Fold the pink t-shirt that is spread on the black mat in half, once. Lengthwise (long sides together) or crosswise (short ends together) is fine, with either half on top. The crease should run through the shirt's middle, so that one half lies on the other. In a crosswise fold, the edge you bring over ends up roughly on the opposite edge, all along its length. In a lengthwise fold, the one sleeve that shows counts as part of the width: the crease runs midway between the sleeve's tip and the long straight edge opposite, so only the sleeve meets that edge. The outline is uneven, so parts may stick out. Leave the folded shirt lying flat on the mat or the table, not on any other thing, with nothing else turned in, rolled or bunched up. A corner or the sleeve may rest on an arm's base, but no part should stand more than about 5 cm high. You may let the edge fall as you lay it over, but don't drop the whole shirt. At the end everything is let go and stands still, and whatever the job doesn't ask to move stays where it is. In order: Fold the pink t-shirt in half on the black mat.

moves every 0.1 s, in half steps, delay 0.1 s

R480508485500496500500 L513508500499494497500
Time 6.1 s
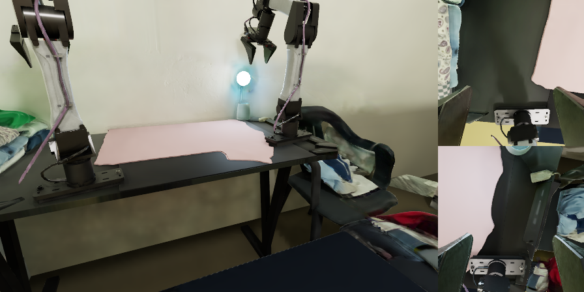C520 R543503541478589540586499551087 L366503441480589541588498548087

R459516470501494503500 L527518500497488497500
R442524452501490503494 L538526500496482494494
R440516443507492504494 L545520498499478497494
R446508447511496506500 L544510495502476501500
R449508448513498506500 L542508493504474501500
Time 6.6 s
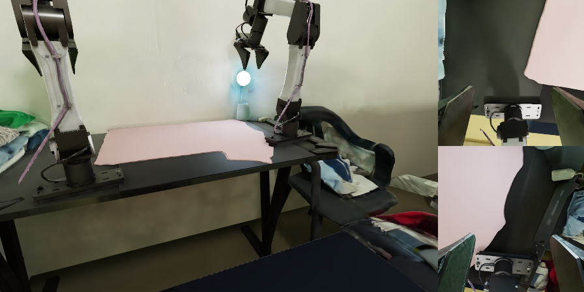C520 R532510531474590534580501560081 L373510441482593533584497554082

R449512448512500508500 L540510492504472501500
R450516446510500507500 L538516491503470499500
R463506463510504507500 L530510493502474501500
R468506462510504507492 L528510492502474501492
R465508457510502507492 L530512491502474501492
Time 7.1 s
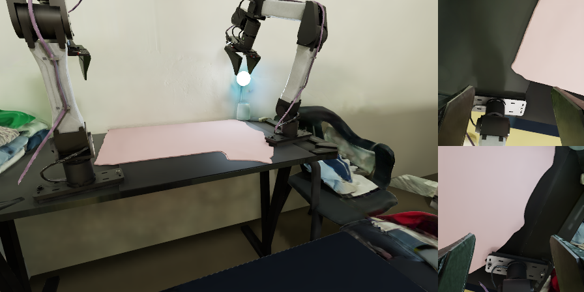C520 R522514520470589534576501565078 L381515440480594528577497564079

R460516441510498507495 L535516488501472498495
R470508457510502507500 L528510490503476499500
R475508459510504509495 L526510490503474499495
R475510454510504509495 L530516486503474499495
R469516440510500509500 L536520484501472498500
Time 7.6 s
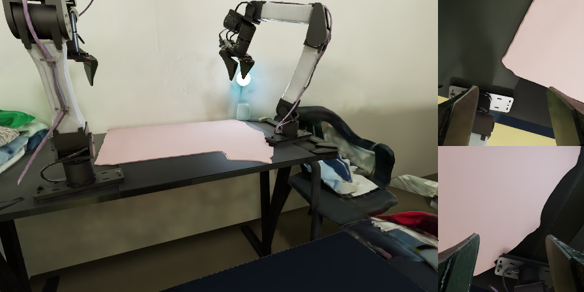C520 R515520507467588533571500571069 L387520439480595522568497573071

R475510454508502509500 L528512486502476501500
R478510457508504509500 L525512487502474501495
R479512453509502511500 L526518483501472498495
R478518438509498511500 L533524481499472497500
R483510455507502511500 L526516483501476498500
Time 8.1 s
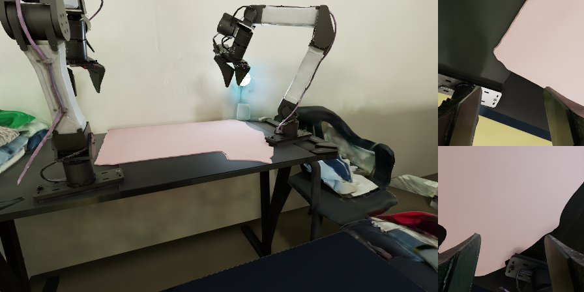C520 R510526493463588531564500577069 L394526437480597516558499581066

R482510457507504511491 L526516485501474498495
R482514450506502513491 L525518481501472498495
R483524436507498511495 L530526478497470497500
R488516452507502511500 L525518481499476497500
R489512456506504513495 L523520482499474497494
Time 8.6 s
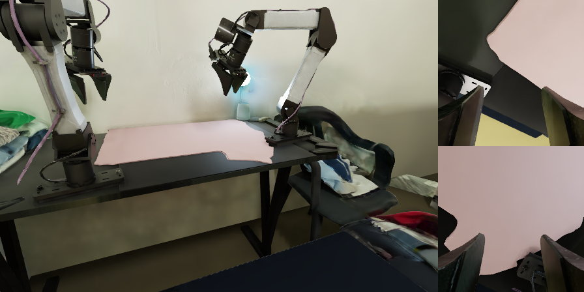C520 R507531479460587528557500582061 L399532434482598510547500588062

R488516452506502514495 L525522481499472497494
R490524438506496513500 L529530476497468497500
R492518453505500512500 L524520478499474497500
R491518455506500513494 L521522480499472497494
R492524451506500513494 L524524478497470495494
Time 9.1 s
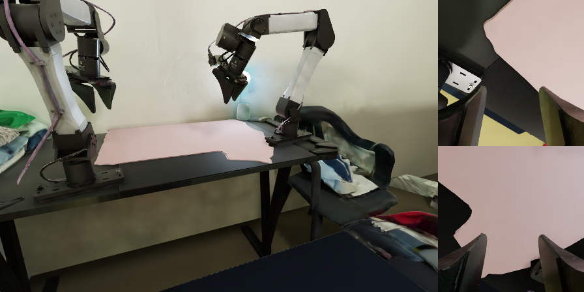C520 R507536467455585527552501585054 L404538432483598505533501594055

R495534436507496511500 L529532474496468494500
R494528454506500508500 L526524479496472494500
R495530456505500510494 L528524479498470493493
R498530453505498512494 L530528478497468491493
R503538438507492511500 L536538474495466488500
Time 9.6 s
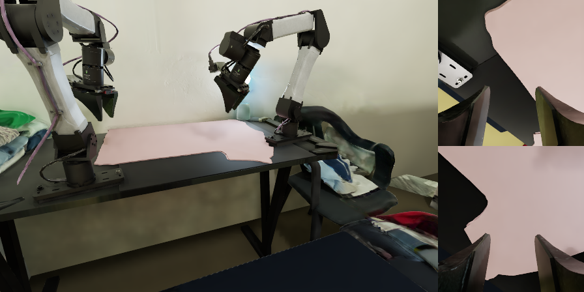C520 R508543454450584523544501590045 L408545429484599498517505598045

R499528456505496510500 L530526478497472489500
R498530460505496510500 L529526480497470489500
R503532457505496512500 L531530481495466488500
R508538450506492513500 L533536475494466487500
R511544447506490513500 L535540476492462485500
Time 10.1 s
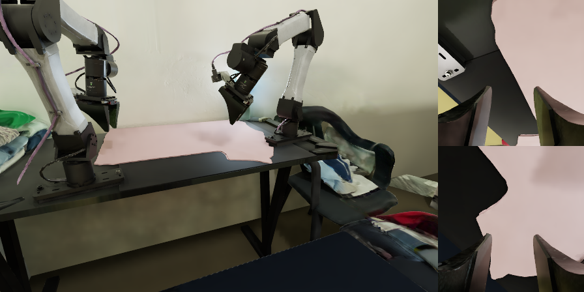C520 R511551441447583519534500594045 L412553426490599491500509600045

R506540454506492514500 L533538477494464486500
R502534461504492514500 L529534480494466486500
R498524472503496511500 L526522485495472488500
R498520480503498511500 L523516486497476491500
R499518485505498512500 L521514486497478491500
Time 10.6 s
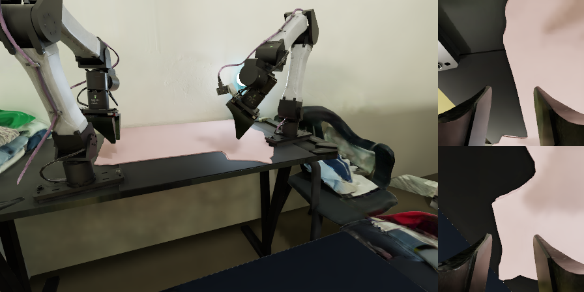C520 R514558432443581514525501597045 L415561423497599487482513598045

R502518488505498510500 L518516483495480490500
R499514491506498508500 L518512483494484492500
R497512495506500508500 L516508484494486492500
R497512497506500508500 L516508484494486492500
R501512498506498508500 L514508481492486491500
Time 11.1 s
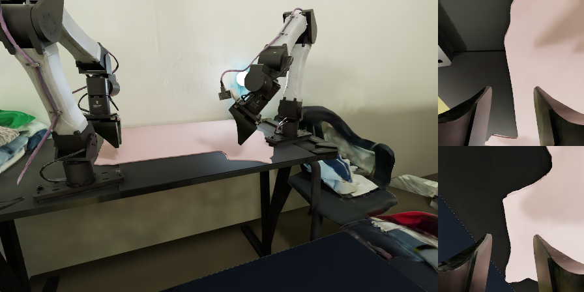C520 R515562428441580512521501598045 L417564423500599486474514596045

R500512500506498508500 L514508481492486491500
R497508501506500508500 L514506483494490494500
R496506505506502508500 L512502483494492494500
R495502509506502506500 L509500484494494494500
R494502511506504506500 L509498484494494494500
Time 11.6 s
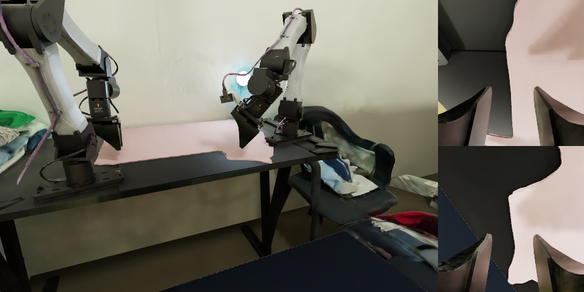C520 R516563427440579510519501598045 L418566422502599486471514595045

R494500511506504506500 L510498482493496496500
R494500513506504506500 L509498480491496495500
R496500511507502504500 L508496482493498496500
R498500508 L505496483493498496500
R501502504 L504496482492500498500
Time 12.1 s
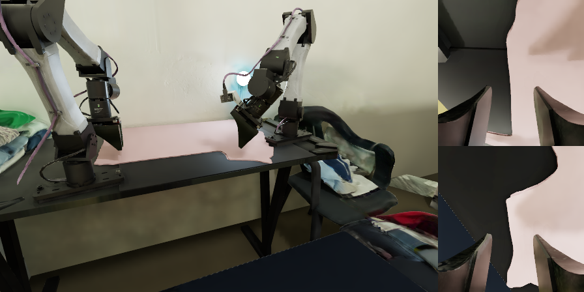C520 R515563428438578513520500598045 L419566422504599486469515594045

L501496484494500498500
L500498487
L501498492
hold
hold
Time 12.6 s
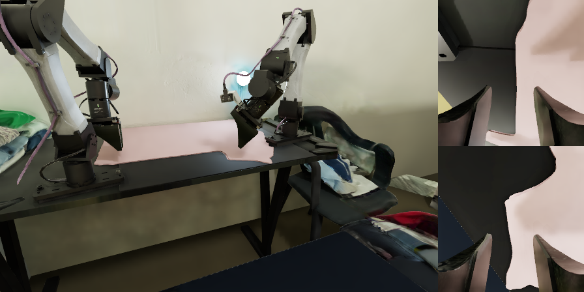C520 R515563428438577513520499598045 L419565420505598483470518594045

hold
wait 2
R500522500 L497522501
R500540500 L497540501
R500550500 L496550505
R494542492 L495548522506500502500
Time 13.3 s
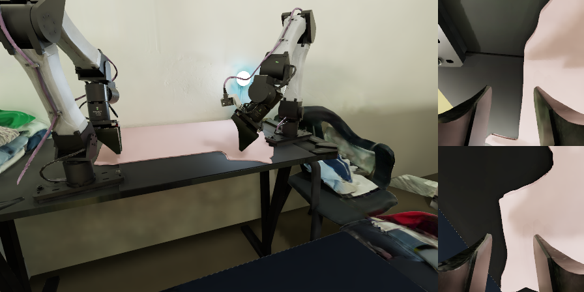C520 R516569430440578517520495598045 L419569417505598479469522593045

R487528483490500505500 L497542530508500501500
R487520481490500505500 L497538530510502501500
R487516481490500505500 L496532526510502501500
R488516484492500504500 L496530526510502501500
R492516487492500504500 L496528524508500502500
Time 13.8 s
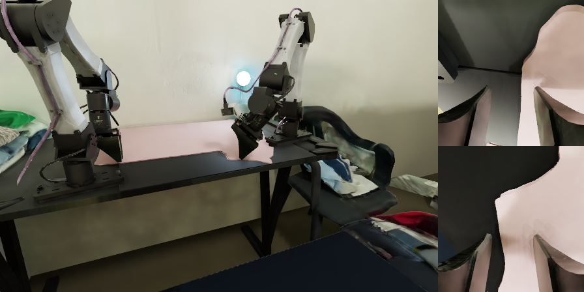C520 R516574430439578516520496598045 L419574417505598480469521593045

R493518489493500502500 L497530522506502502500
R493516489495500503500 L497530522506502502500
R493514489495500503460 L497528522506502502460
R493510489495500503460 L498524520508502501460
R495512490494500500469 L501520511504502499473
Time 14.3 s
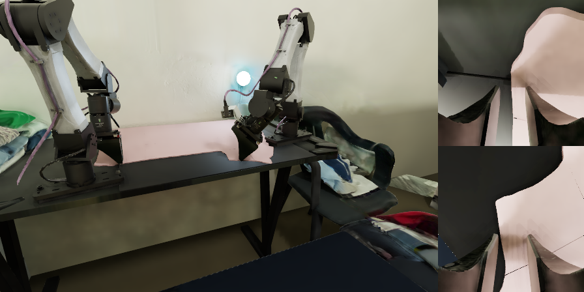C520 R515575427436576513519499598009 L418577420504599483468517593009

R501516504497502495492 L504518499499502497492
R501514504497502495492 L504516499499504497492
R501514504499502496492 L504516499499504497492
R501512504 L504516499
R501510504 L504514499
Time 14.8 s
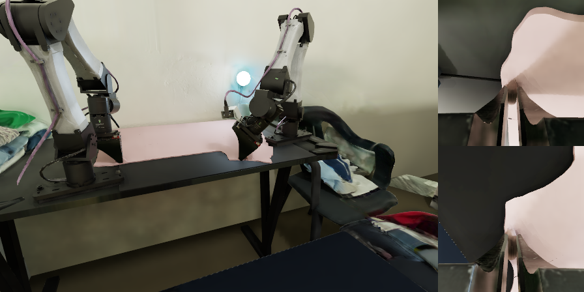C520 R515576427437576513519499598009 L418577420504599484468517593009

R503510505 L504514499
R503510505 L504514499
R503510505 L504514499
R503510505 L504514499
R501510504 L504514499
R503510505 L504514499
R503508505 L504514499
R503508505 L504514499
R503508505 L504514499
R503508505 L504514499
R503508505 L504514499
R489498496498500493492 L492504493499500497492
R477486486497498489492 L478494484499498497492
R467482477497498489492 L469492478
R464482469499496491492 L465492470
R463482465497496495492 L465494466
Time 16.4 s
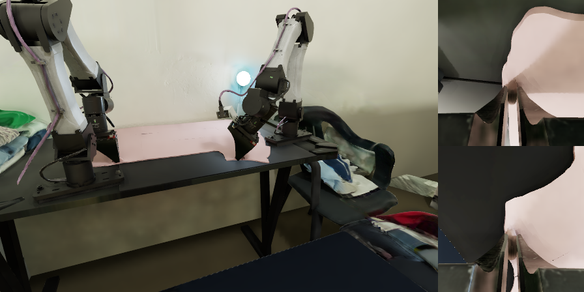C520 R511575427440579514520497598008 L414576419507599485467516593009

R462480463495496496492 L463494465495502503492
R470456469493496489492 L473484472494502504492
R480432479491496482492 L485472481496504505492
R484408491491494476492 L490460491501504504492
R485392501491490476492 L490448499503502505492
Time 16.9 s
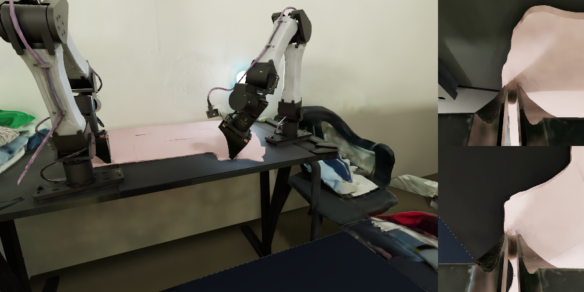C520 R507571424448584514518496598008 L410574415506599485467516593009

R487384508492490479492 L491442503503502505492
R486364523493482475492 L490432512506502506492
R485348535497476470492 L488424517510502507492
R484352543498474472492 L486424523514502509492
R489366549498470479492 L488430525513500506492
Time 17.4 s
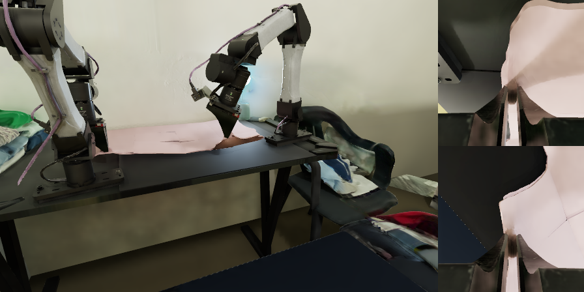C520 R501551429465593510513495599008 L409563419503600492467509594009

R497388549502468480492 L489438522511500506492
R503418537502472486492 L491454514507500504492
R496420539504472489492 L489454520505500504492
R492426544506470489492 L486450529507500504492
R483416553506470487492 L483442539507500504492
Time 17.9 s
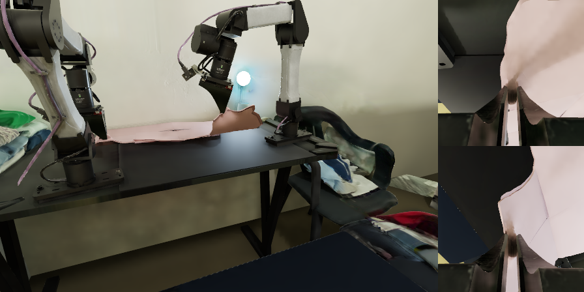C520 R499537438475596508500492600009 L407555423501600497467503594009

R489430543504474493492 L486456529
R487434546506472494492 L486462529
R485436554508470496492 L486462531
R477428564508468496492 L482454543
R485440552507474498492 L485462535
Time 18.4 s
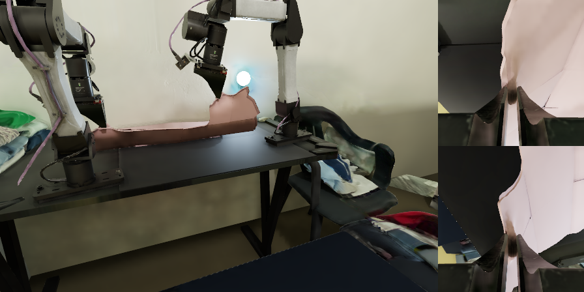C520 R495527449480598509486488598009 L405549430500600499467501594009

R484446556507472498492 L485466535
R482450562509470499492 L483468539
R474446574509468499492 L480462550
R482454557506474500492 L485468541
R481460559506472502492 L484474543
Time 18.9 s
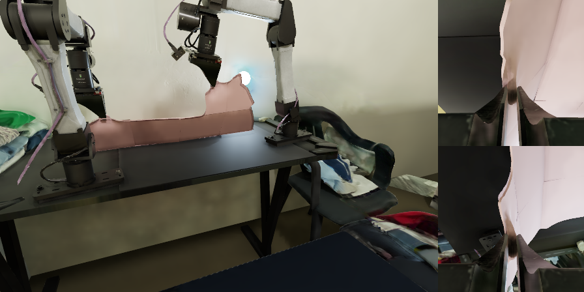C520 R490519461481598511473485595009 L402544438500600499466501594009

R479468565508470502492 L483478547
R473468577508468502492 L478478562
R477472560505472504492 L482482551
R475482557505470504492 L481488553
R472492560503468503492 L480492555
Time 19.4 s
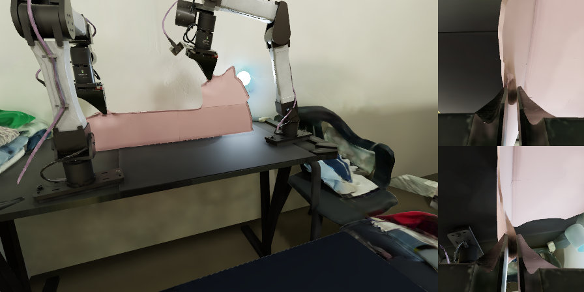C520 R487516475480597512462481591009 L399542446500600497466503594009

R468496574503466503492 L476494570504504501492
R472498556503472505492 L480496557506504502492
R469506551501470504492 L480506557506504502492
R467516550498468506492 L479514558504504501492
R464528560496466505492 L472520573506504502492
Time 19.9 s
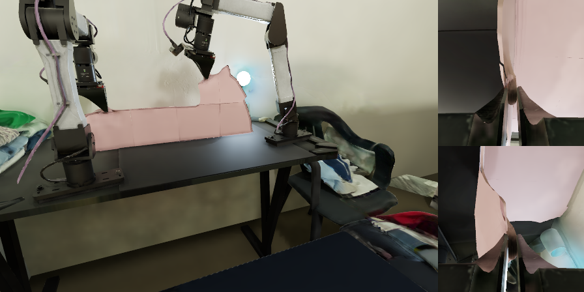C520 R483517489477597513453478586009 L396542454501600497466503594009

R469524545496472505492 L478522562504504501492
R467534538494468504492 L479530560
R468546536492468504492 L476540562
R466560542489468503492 L474550567
R472556521483472501492 L479548552
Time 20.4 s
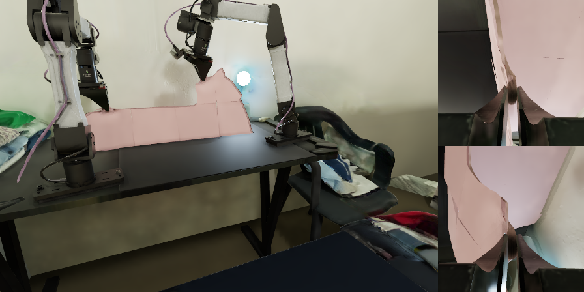C520 R478520506471594515445470578008 L393544465500600501466499594009

R476566509477474499492 L483556541
R472558521484474505492 L480552542
R470550535486470510492 L474548555504502506492
R473532525492472512492 L474534555508502507492
R471536526491472514492 L471534558510502507492
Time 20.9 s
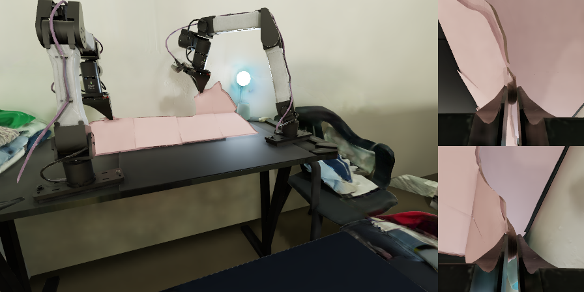C520 R476535513472596503439480576009 L392555469504600494466507594009

R472542529493472515492 L470536560512502508492
R469552538491470516492 L469544564512502508492
R470540528493474515492 L471536558512502508492
R471542524495474517492 L472536556512502508492
R473538519495474517492 L471534552512502508492
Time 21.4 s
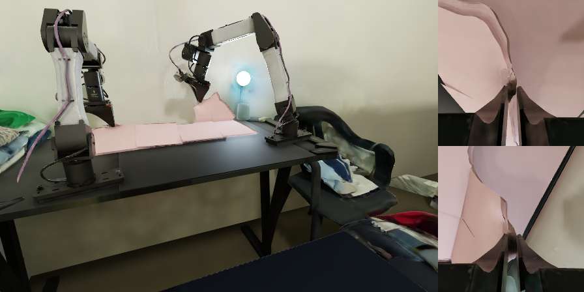C520 R474547520468595495434481572009 L391562473504600493466508594009

R472538521495476517492 L471536552512504508492
R471532518495476517492 L472536550512502508492
R474520509497478516492 L473528544512502508492
R475512505498480514492 L475524540512502508492
R477508501498482514492 L476522536512502508492
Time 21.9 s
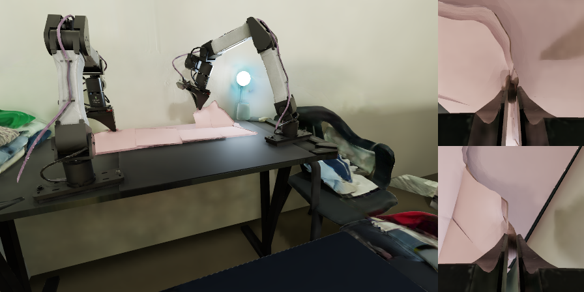C520 R473555525464593490431480569008 L390567476504600494466507594009

R477512499496482513492 L476524534510502507492
R478514497496482513492 L478526531508502507492
R478516497496484511492 L478528529508502507492
R478518497496484511492 L478528529508502507492
R478522497496484511492 L478528529508502507492
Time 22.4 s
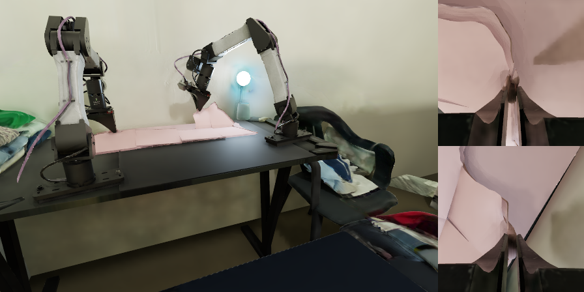C520 R472556526461591488430479568008 L390569477503600495466505594009

R478522497494484511492 L480526529508502507492
R478520495495486509492 L479524527508502507492
R480518491496486507492 L481520526508502507492
R480514489496488507492 L481518526506502506492
R481514488496488505492 L482518524506502506492
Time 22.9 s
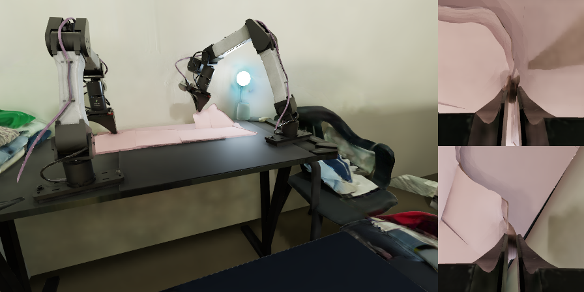C520 R472557527460591487429478567008 L390570478503600496467505594009

R481514488496488505492 L480516523506502506492
R481514488496488505492 L482512524506502506492
R483512488496490505492 L483504520506500506492
R487506488496492505492 L486498517506500506492
R492502485497494503492 L489494513506500506492
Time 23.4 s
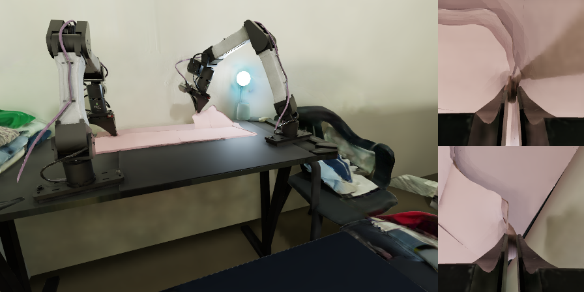C520 R471559529459590486428477566008 L388573479502600496468505595009

R495500484497494503492 L492494512505500504492
R497498484496494501492 L494494511
R499498485 L497494510
R499498485 L497494510
R500496487 L499494508
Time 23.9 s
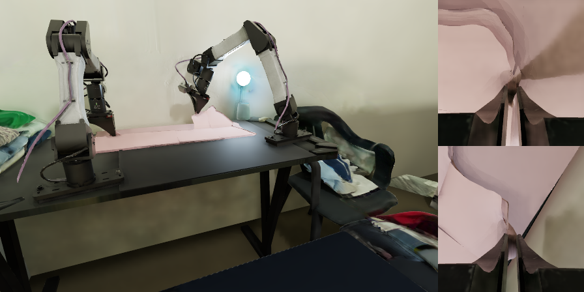C520 R470560529458590486428476565008 L387573479501600497468504595009

R500496487 L499496508
R499496489 L500496506
R499496489 L501498504
R499496489 L501498504
R499496489 L501498504
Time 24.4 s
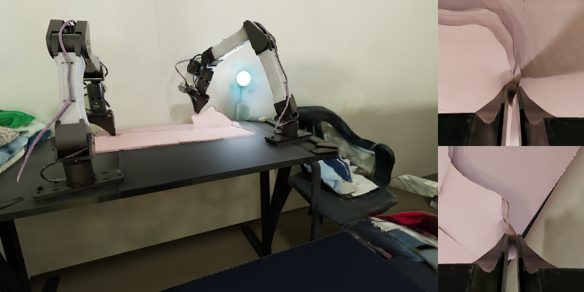C520 R470560528458589486427476564008 L387573479500600497468503595009

R501496490 L501498504
R501496492 L501498504
R501496492 L501498504
R501498492 L501498504
R502498494 L501498504
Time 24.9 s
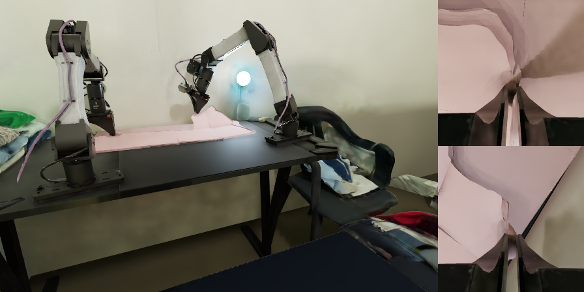C520 R470560528458589485427476564008 L387573479500600497469503595009

R501498496 L501498504
R501498496 L501498504
L501498504
L501498504
L501498504
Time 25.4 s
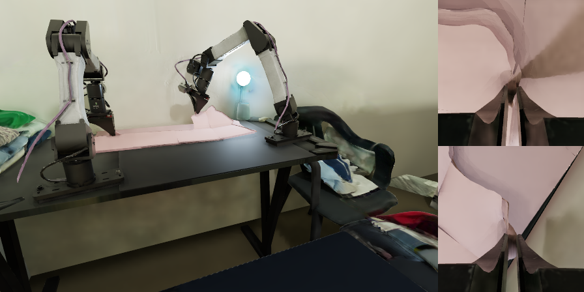C520 R470560527458589484427477564008 L387573479500600497469503595009

L501498504
R500498500500502500518 L501498504502498501518
R500498500502502501518 L501498504502498501518
R499496504502502501514 L502498501500500500515
R502498534510510501500 L510504474490504497500
R506498552515514500500 L514506463485506495500
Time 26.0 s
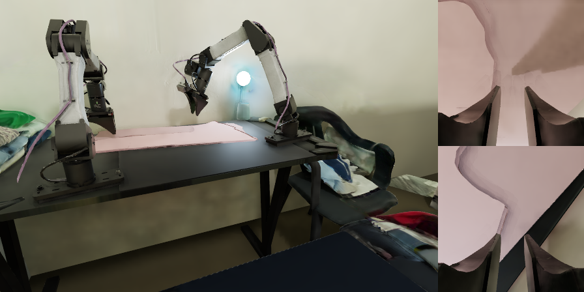C520 R468560519460588475422481560025 L385572485498600505465494594026

R506498552516514501500 L514506463485506495500
R514464536515512500513 L513464454485506495514
R517430514515510500513 L513422447487506496514
R534400479511508499517 L511386432490506497517
R548370455511506504510 L505356426498504499509
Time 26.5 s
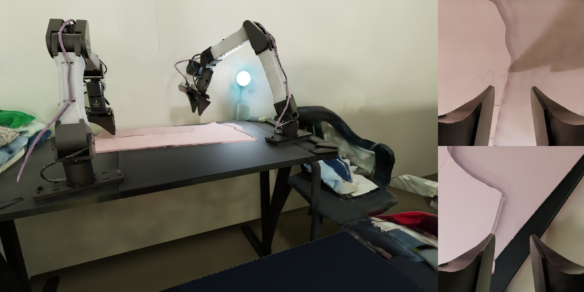C520 R472558523461589478424482563041 L387567480500600499466501594042

R567358429511506506510 L505356405500504500510
R580372406510504503505 L506370391496504499505
R570426426504504495500 L507420412492504498500
R549470459501506490500 L510464436489506496500
R530500491501508490500 L511498459487506496500
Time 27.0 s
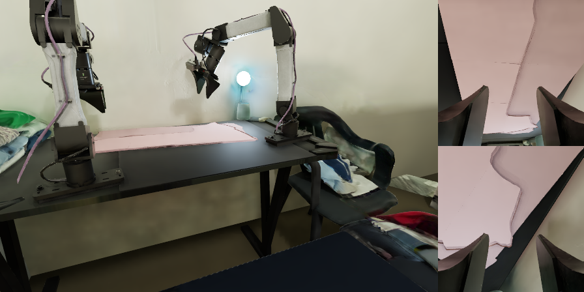C520 R480536509455587481425475561051 L386544468498600504465496593051

R521506498503508490500 L509506471489506496500
R518504502504508493500 L507506477490506497500
R516500503504506495500 L507506477490506497500
R512498502503506497500 L506506481492504498500
R508492501 L504504487494502498500
